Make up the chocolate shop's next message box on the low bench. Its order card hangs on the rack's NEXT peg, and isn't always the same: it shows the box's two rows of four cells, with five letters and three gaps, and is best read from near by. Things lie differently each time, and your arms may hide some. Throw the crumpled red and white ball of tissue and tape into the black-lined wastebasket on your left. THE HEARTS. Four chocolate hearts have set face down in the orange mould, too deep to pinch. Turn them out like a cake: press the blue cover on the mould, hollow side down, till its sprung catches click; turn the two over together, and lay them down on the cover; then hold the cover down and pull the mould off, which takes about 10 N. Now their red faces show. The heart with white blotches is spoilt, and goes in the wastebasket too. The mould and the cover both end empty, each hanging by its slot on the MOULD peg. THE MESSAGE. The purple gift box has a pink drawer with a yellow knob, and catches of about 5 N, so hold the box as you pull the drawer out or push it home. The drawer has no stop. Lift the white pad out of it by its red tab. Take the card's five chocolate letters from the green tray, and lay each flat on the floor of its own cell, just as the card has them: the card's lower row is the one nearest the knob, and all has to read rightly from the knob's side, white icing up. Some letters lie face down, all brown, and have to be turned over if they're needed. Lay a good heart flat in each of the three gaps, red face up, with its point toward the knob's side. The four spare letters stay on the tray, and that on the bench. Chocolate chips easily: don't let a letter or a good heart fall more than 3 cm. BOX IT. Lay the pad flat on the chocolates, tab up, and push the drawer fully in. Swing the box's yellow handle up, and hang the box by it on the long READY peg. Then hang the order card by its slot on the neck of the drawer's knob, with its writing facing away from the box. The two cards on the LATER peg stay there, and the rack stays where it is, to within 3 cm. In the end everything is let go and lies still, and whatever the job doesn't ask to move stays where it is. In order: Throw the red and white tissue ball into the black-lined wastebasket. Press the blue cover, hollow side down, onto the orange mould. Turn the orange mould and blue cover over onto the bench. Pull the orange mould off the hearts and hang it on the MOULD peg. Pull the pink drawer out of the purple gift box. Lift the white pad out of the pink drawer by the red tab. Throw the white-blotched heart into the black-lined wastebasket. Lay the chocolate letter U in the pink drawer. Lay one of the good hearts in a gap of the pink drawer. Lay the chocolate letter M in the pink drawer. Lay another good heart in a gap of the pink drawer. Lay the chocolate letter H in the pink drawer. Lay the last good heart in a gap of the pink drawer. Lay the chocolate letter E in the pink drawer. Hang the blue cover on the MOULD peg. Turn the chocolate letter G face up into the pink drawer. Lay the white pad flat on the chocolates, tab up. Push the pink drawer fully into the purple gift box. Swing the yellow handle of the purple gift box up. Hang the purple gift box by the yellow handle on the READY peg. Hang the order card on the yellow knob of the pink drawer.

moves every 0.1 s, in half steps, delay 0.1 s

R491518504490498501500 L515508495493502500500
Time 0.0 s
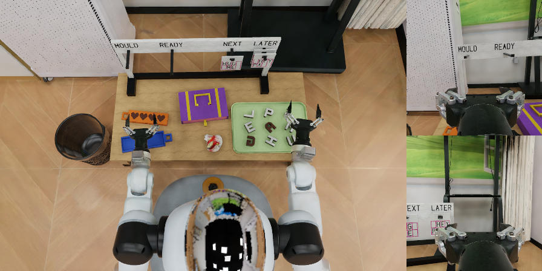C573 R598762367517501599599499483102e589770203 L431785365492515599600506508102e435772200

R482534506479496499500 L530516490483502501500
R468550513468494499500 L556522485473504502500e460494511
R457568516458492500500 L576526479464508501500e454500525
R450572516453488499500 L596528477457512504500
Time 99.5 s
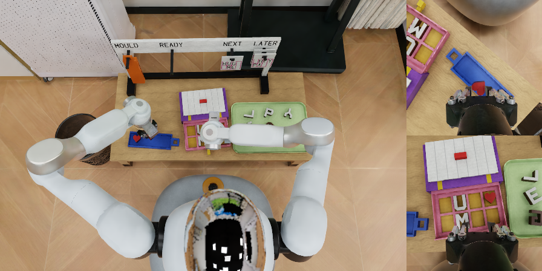C573 R511824345503597523600499493046e595727314 L439824350500600500424500436033e384708292

R616498483506522499507 L631498501e556538558
R618500481506520499500 L630498498501496498490
R619500482504522500505 L629496500
R618500481503522499500 L628498499500496500490
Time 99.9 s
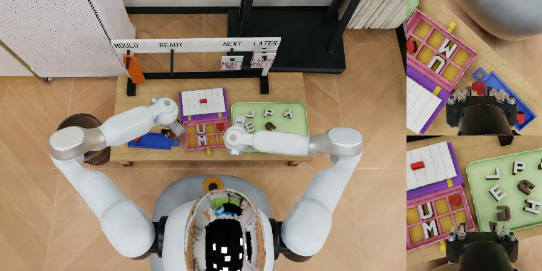C573 R536824343508596527597499477054e614723303 L465824350500600501426501433033e396714304

R619502482504522498505 L626498502500494500490
R618502484506522499500 L626498502500496500490
R614510483506522499505 L624500504500496500490
R608516485506522499500 L626500502501494498490
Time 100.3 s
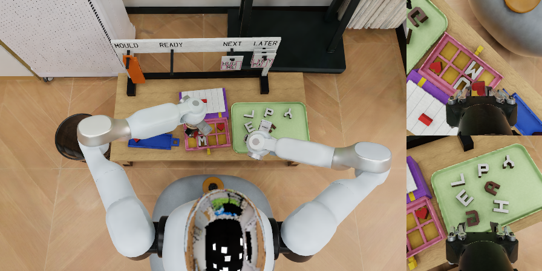C573 R560824341513595529592499461059e628718290 L491824350500600502428501430033e413719315

R585518484503518499500 L618510502501494498490
R564516488501512498500 L612520501500494500490
R531510496 L584522500
R513504498 L563520501e565508512
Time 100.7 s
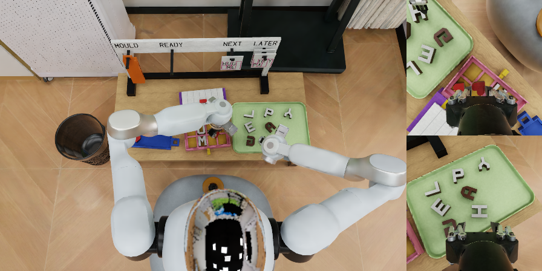C573 R575827338517594530587500451062e635716280 L514826351500600502431502428033e432723322

L528512503e534500507
L507502504
L498498503
hold
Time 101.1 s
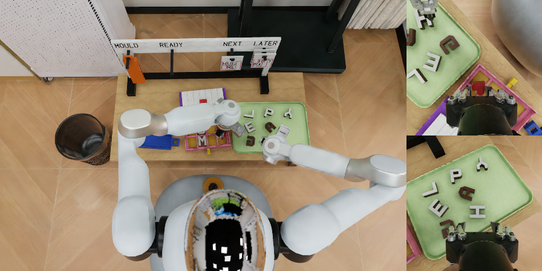C573 R576827338517594529587500451062e635716279 L520829350500600502431501427033e439725323

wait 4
R505514510 L503516495500494500490
R509528520 L507532493500490500490
R507522511 L508526491498494499490
R505522508 L503518495
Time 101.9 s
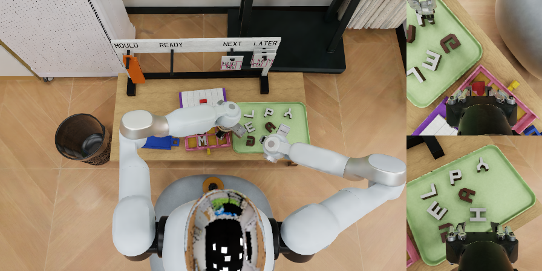C573 R577830341517594530587500451062e635717280 L521832350500600502434501424033e440727322

R504526509 L502516501
R506526509 L501516498
R502522504 L501512498
R499518502 L503510499
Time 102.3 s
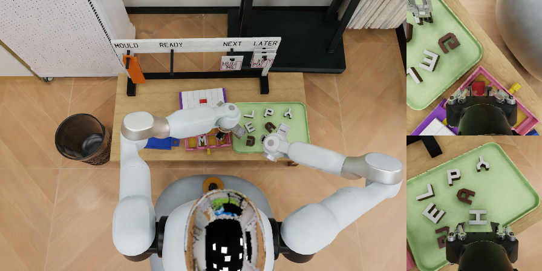C573 R578835343517594530587500451062e634718281 L521834350500600502435501424033e440728322

R498518499 L503508499
R498516499 L503508499
R499510497 L503506499
R498506499 L503510499
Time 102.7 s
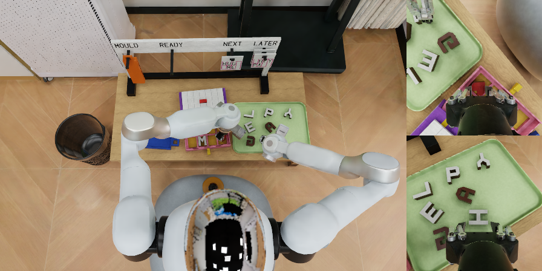C573 R578838343517594530587500451062e633720282 L521836350500600502435501424033e441729322

R498506499 L503512499
R498506499500500500475 L501510498
R498504499500500500475 L501504498
R497502501500500500483
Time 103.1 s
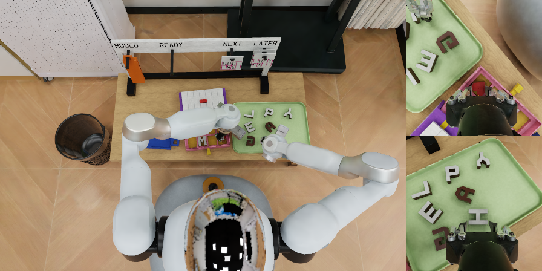C573 R579839343517594530587500451051e633720282 L521837350500600502435501424033e441730321

R497502498500500500490
R497502498500500500490
R498500499499500502490
hold
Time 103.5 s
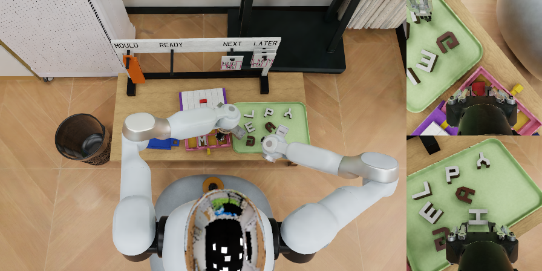C573 R578839343517594530587500451048e633720282 L521837350500600502435501424033e441730321

hold
hold
hold
L500500500500500500514
L500500500500500500508
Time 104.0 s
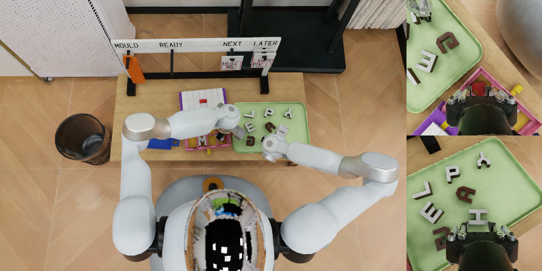C573 R578839343517594530587500450048e633720282 L521837350500600502435501424034e441730321

R501484498 L500500500500500500505
R501466498500498500490
R497446505503482499490 L500480500
R493436507503468499490 L500460500
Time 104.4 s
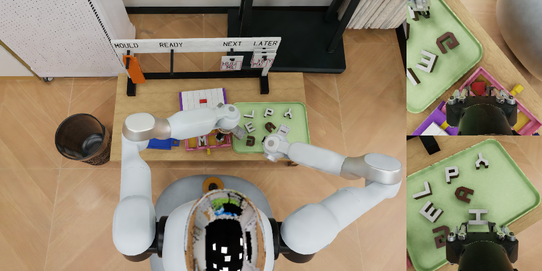C573 R579835342516594529588499453048e634718281 L521837349500600502435501424041e441729322

R478442510503458499490 L493436503
R458448514502450501490 L486424503500504500500
R433468517502448501490 L440446505500506500500
R418484522503448499490e486514522 L400472506501506498500
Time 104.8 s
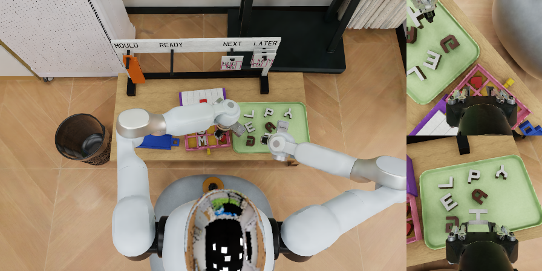C573 R573825343506594533599499484048e637712278 L518825350500600502433501425041e435723322

R404494518502446501490e478522531 L373494504500506500500
R407498520502448501490 L378496500500508500500
R414498522503448499490 L380498501499506502500
R413496524503448499490 L379498503499504502500
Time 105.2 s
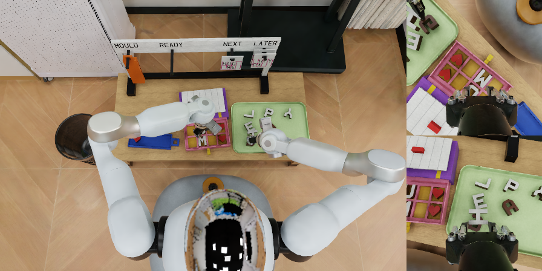C573 R554824346492594533597500524048e633714285 L494824351500600501430501429041e415718317

R415496523503450499490 L379496503500506500500
R413496526503450499490 L376496503500506500500
R414496525503448499490e447474571 L376498503500504500505
R415496527503448499490e439462575 L379498503500504500505
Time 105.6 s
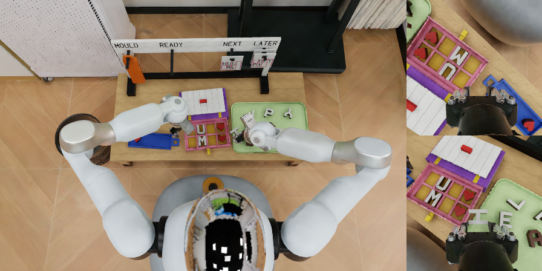C573 R535824349479594528581500559048e625714296 L469824352500600501426501433041e398713307

R421496529504448498490 L379498503500506500500
R418496530504448498490 L377498504500506500500
R418496527502448497490 L375498505499504502500
R416496530504448498490e405450571 L374500507499502502500
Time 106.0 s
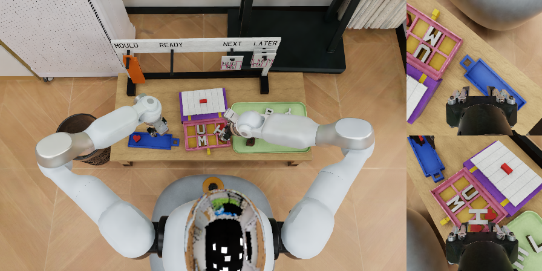C573 R516824352470594518551500586048e611708310 L444824352501600500422501437045e386709295

R417500531504450498490e392446568 L380506508500502500500
R422506532505448496490 L383514507500504500500
R426514532504450498490 L406516503
R430520530504452498490 L429516501499500502500e487512475
